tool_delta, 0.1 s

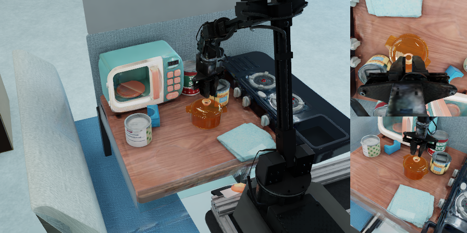R 83 557 801, 1 100 0, -82 1 -58, 10. Camera 656, 0 63 78, 100 0 0

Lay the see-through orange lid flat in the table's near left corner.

R500500503500500500540
